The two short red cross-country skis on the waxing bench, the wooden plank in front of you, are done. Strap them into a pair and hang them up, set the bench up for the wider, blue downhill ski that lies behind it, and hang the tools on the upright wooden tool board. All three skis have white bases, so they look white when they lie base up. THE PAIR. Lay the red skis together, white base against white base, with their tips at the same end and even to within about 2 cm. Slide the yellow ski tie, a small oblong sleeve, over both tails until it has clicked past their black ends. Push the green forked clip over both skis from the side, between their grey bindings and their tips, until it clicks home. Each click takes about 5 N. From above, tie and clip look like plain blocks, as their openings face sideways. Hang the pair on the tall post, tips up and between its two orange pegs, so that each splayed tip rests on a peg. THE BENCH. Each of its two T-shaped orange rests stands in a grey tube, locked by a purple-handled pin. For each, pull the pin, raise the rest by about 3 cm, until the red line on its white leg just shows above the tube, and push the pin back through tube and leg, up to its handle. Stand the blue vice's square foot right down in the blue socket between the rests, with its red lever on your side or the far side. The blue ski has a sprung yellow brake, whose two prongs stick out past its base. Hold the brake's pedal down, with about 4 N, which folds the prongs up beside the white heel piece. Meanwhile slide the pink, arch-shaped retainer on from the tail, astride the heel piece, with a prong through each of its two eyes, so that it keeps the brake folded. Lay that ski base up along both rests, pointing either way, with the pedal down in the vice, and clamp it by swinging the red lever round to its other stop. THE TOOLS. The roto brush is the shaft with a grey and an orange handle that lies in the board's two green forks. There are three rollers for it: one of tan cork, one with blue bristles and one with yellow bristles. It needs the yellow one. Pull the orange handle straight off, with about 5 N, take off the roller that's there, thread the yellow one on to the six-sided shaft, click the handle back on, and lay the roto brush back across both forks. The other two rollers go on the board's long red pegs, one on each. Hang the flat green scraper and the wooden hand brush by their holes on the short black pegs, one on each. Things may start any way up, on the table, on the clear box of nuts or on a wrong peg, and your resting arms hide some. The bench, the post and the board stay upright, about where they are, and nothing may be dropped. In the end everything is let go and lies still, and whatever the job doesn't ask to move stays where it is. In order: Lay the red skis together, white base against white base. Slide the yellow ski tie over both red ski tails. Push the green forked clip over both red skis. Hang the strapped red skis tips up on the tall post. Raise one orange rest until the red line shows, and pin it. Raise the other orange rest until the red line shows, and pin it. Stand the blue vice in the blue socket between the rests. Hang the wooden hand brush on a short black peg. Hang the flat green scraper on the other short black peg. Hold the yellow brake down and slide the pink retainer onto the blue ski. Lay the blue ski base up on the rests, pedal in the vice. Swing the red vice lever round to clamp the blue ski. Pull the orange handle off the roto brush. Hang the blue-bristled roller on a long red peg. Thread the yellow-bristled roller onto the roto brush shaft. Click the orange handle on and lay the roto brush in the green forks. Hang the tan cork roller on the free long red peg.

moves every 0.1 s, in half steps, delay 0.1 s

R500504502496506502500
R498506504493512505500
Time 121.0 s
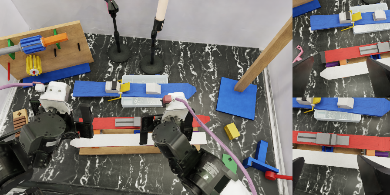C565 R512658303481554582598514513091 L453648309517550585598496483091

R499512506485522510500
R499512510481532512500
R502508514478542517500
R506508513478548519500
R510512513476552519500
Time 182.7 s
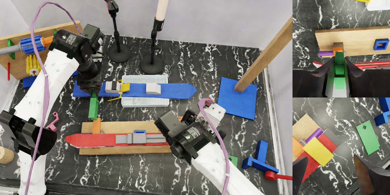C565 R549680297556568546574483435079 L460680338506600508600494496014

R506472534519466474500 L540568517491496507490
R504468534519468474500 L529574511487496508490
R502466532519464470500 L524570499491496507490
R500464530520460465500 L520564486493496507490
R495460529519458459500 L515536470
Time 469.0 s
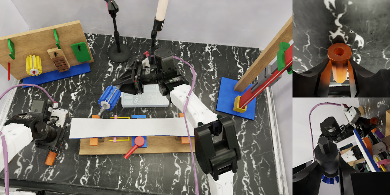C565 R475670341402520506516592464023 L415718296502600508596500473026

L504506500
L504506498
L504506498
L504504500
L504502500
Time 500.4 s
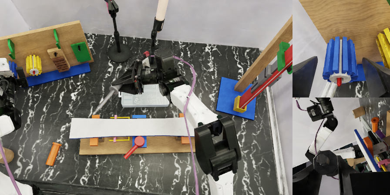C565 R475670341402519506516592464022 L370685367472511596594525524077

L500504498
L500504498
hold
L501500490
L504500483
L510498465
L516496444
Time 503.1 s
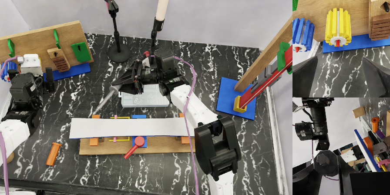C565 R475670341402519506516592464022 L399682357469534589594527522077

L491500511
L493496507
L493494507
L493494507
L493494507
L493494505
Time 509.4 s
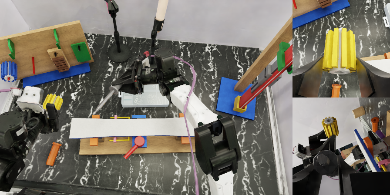C565 R475670341402519506516592464022 L426667319511545589599506485054

L547484440490518485490
L547482438490516485490
L547486436488516485490
L558480427488520483490
L540484443490514485490
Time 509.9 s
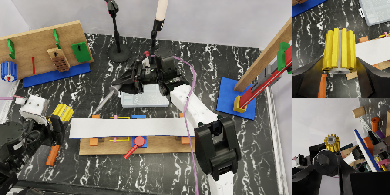C565 R475670341402519506516592464022 L437663307528548584595497470054

L536480443492512485490
L534484446490510487490
L541482441490512487490
L536482447490510487490
L526490467493504489490
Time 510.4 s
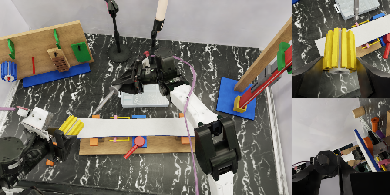C565 R475670341402519506516592464022 L447657296544547577589487457054

L520494482493500491490
L521496491495500493490
L522496495495500493490
L516498498497500494490
L513498505
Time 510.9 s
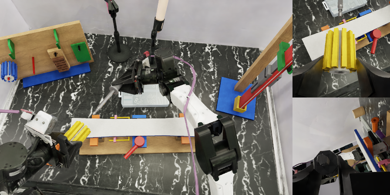C565 R475670341402519506516592464022 L452655292549548573587482454054

L511498511
L512498515
L514498520
L516496518
L512496515503498494490
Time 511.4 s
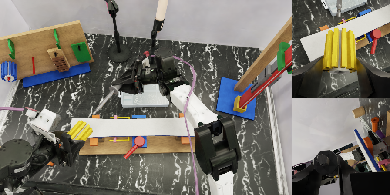C565 R475670341402519506516592464022 L453656293548549573587482454054

L511494511504498496490
L507494507504498496490
L507496505
L505496505
L507494505504498496490
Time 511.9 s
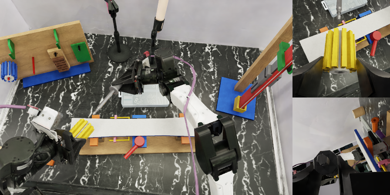C565 R475670341402519506516592464022 L453656294548549573587482454054

L505496505
L502498504
hold
L500506500
L500508498
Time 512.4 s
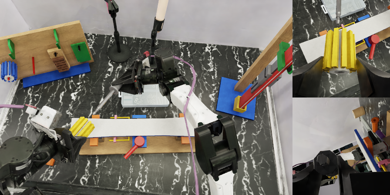C565 R475670341402519506516592464022 L454655295549546574587481455054

L500508498
L498508498
L498508498
L498508498
L498508498
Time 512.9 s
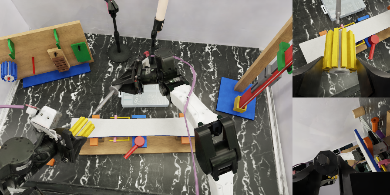C565 R475670341402519506516592464022 L454655295549546574587481455054

L498504500
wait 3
L501502510500500498490
L502506518498500496490
L504506520
L508506519
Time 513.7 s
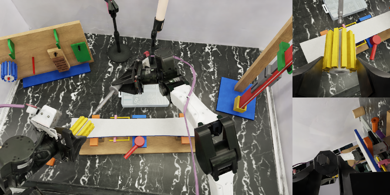C565 R475670341402519506516592464022 L453656297547547575588480457054

L516504516500506498490
L516504518502506498490
L512502515
L512500515
L512498515
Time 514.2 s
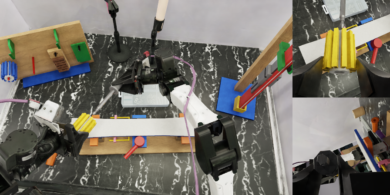C565 R475670341402519506516592464022 L455658299548547574588478457054

L514500516
L512500515
L509500509
L505498505
L504498504
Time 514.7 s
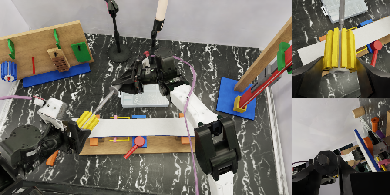C565 R475670341402519506516592464022 L456658301548547574587478457054

L502498504
L502498504
L502498504
hold
hold
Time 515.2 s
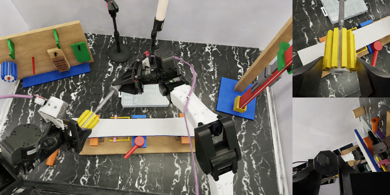C565 R475670341402519506516592464022 L456658302549547574587479456054

hold
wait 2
L502500504
L505502509
L506502513
L508502515
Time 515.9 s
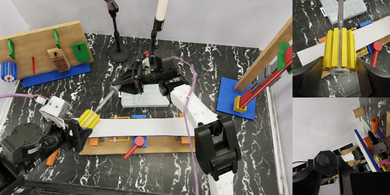C565 R475670341402519506516592464022 L457658303549547573587479455054

L508500515
L510502515
L507504511
L507504511
L509504511
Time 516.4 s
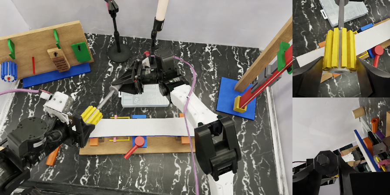C565 R475670342402519506516592465022 L458659306549547573587479456054

L510504513
L509502511
L507504511
L509504511
L510504513
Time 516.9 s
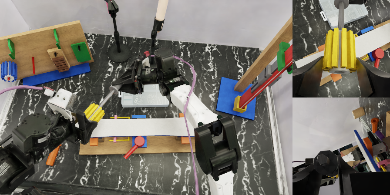C565 R475670342402519506516592465022 L460660308549547574587479456054

L507504511
R500498496 L507504511
R497498494 L507504511
R497496492498496500490 L510504513
R497496490 L509502511498500500490
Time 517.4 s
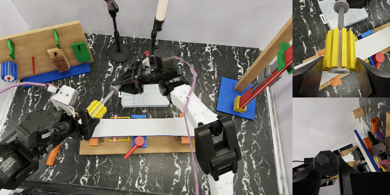C565 R475670342402519506516592465022 L462661311549546574587479455054

R495496489 L509502511
R492492487500494502490 L508500513500498500490
R492490485500492502490 L508498513
R490490481498492502490 L508498513
R492490483498492502490 L508498515
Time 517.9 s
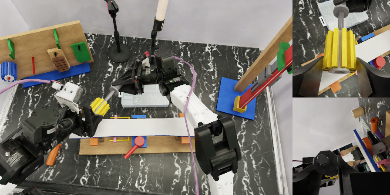C565 R475670341402520506516592464022 L463662314549546574587479455054

R490490483500492504490 L508498515
R490490483500492502490 L508498517
R490488485500494502490 L506496513
R490490485498494502490 L504496514
R490488485498494502490 L504494514
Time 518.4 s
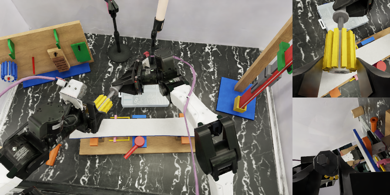C565 R475670341402520505516592465022 L465663317549546574587478455054

R492488487498494502490 L506494515
R495490489 L505494511
R497490492 L506494513
R499490494 L506496513
R500490496 L508496515
